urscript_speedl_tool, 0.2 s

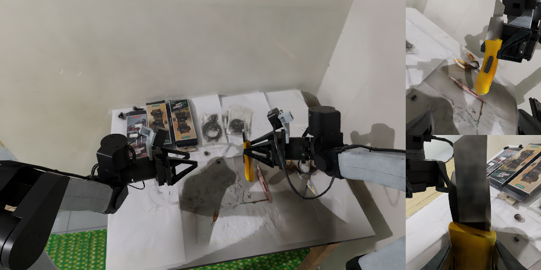R 123 589 417, -94 28 21, 32 41 86, 31. L -38 598 387, 94 13 31, 33 -58 -75, 66. Camera 742, 0 79 62, 100 0 0

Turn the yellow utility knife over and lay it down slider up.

speedl(in_tool([0.019, -0.016, 0.062, 0.34, 0.10, 0.20]), a=5) # right
rq_move(255) # right
speedl(in_tool([-0.020, -0.014, 0.059, -0.27, -0.05, 0.04]), a=5) # left
rq_move(84) # left
